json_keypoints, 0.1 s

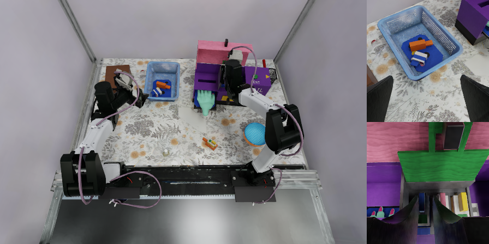R 485 -199 189, 93 -10 -36, -11 -99 0, 16. L 360 223 211, 81 -55 -21, -56 -83 0, 92. Camera -193 41 940, 47 -2 -88, -1 -100 2
{"right": {"points": [373.3, -186.8, 231.4, 486.7, -180.6, 188.6, 482.8, -216.8, 188.5]}, "left": {"points": [262.9, 289.1, 235.8, 328.9, 176.9, 211.2, 391.5, 269.7, 210.9]}}

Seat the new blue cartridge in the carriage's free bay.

{"right": {"points": [373.3, -185.3, 230.2, 486.6, -175.9, 186.5, 482.3, -217.5, 186.5]}, "left": {"points": [262.9, 289.1, 235.8, 328.8, 176.8, 211.2, 391.6, 269.9, 210.9]}}
